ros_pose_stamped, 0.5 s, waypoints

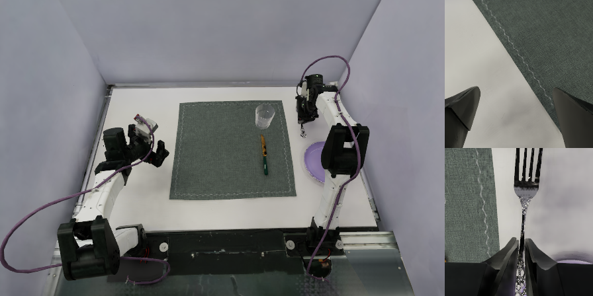R 493 -327 85, 41 -2 -91, -1 -100 2, 6. L 328 255 144, 73 -49 -48, -56 -83 1, 91. Camera -156 27 953, 51 -2 -86, -2 -100 1
right_pose: {position: {x: 0.4930, y: -0.3274, z: 0.0848}, orientation: {x: 0.978, y: -0.003, z: 0.209, w: 0.011}}
right_gripper: {position: 0.0062}
left_pose: {position: {x: 0.3278, y: 0.2548, z: 0.1437}, orientation: {x: 0.823, y: -0.249, z: 0.488, w: 0.151}}
left_gripper: {position: 0.0910}

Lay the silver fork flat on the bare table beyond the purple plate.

right_pose: {position: {x: 0.5246, y: -0.3750, z: 0.0675}, orientation: {x: 0.969, y: 0.012, z: 0.245, w: -0.004}}
right_gripper: {position: 0.0000}
left_pose: {position: {x: 0.3279, y: 0.2548, z: 0.1438}, orientation: {x: 0.823, y: -0.249, z: 0.488, w: 0.151}}
left_gripper: {position: 0.0915}
